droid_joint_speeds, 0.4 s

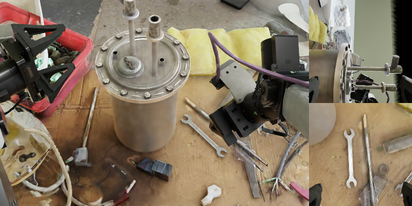R joints -3 78 48 -34 -18 -35, 312 -156 116, 43 28 -86, 58 -82 3, 89. L joints 22 85 39 44 77 -90, 362 157 268, 57 -82 0, 3 1 100, 89. Camera -133 22 784, 58 -3 -81, -5 -100 0

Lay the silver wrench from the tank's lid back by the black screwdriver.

[-0.01, -0.01, 0.04, -0.07, 0.00, -0.03, 0.00, 0.00, 0.00, 0.00, 0.00, 0.00, 0.00, 0.00]
